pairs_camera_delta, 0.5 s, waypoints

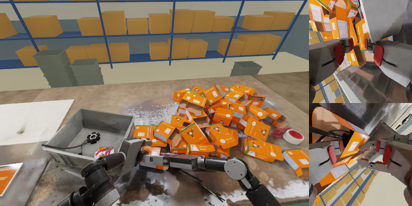R -11 303 747, -80 15 59, -60 -23 -76, 106. L -42 265 778, 35 17 92, -36 93 -3, 47. Base. Camera 768, 0 -78 -63

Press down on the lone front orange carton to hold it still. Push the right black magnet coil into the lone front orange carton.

R: position x=+22 y=+1 z=-11 rotation rx=-3.5 ry=+1.8 rz=-2.5 grip=-1 | L: position x=+1 y=+0 z=+0 rotation rx=+0.0 ry=+0.0 rz=-0.1 grip=+3 | base forward=+0 left=+0 turn_left=+0.1
